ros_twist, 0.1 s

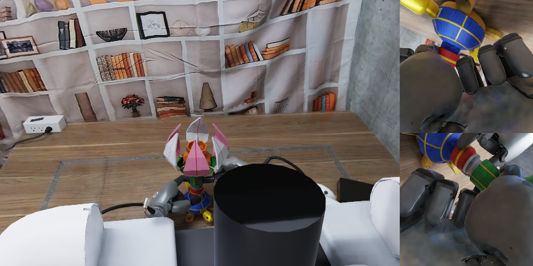R 498 7 133, -7 93 -36, -96 3 28, 41, tips -35 -148 228, -32 -198 229, -7 -148 128, 12 -151 122, 32 -151 116. L 499 11 69, 33 -80 -50, 93 37 1, 39, tips -44 145 232, -45 195 233, -12 147 136, 10 150 133, 29 151 125. Camera -204 71 813, 80 -8 -59, -10 -99 0

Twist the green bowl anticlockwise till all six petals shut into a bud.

right_twist: {linear: {x: 0.001, y: 0.004, z: 0.006}, angular: {x: 0.04, y: 0.00, z: 0.67}}
right_gripper: {position: 0.028}
right_thumb: {thumb_x: 0.000, thumb_y: 0.000, thumb_z: 0.000}
right_index: {index_x: 0.000, index_y: 0.000, index_z: 0.000}
right_middle: {middle_x: 0.000, middle_y: 0.000, middle_z: 0.000}
right_ring: {ring_x: 0.000, ring_y: 0.000, ring_z: 0.000}
right_little: {little_x: 0.000, little_y: 0.000, little_z: 0.000}
left_twist: {linear: {x: 0.000, y: 0.000, z: 0.000}, angular: {x: 0.00, y: 0.00, z: 0.00}}
left_gripper: {position: 0.000}
left_thumb: {thumb_x: 0.000, thumb_y: 0.000, thumb_z: 0.000}
left_index: {index_x: 0.000, index_y: 0.000, index_z: 0.000}
left_middle: {middle_x: 0.000, middle_y: 0.000, middle_z: 0.000}
left_ring: {ring_x: 0.000, ring_y: 0.000, ring_z: 0.000}
left_little: {little_x: 0.000, little_y: 0.000, little_z: 0.000}
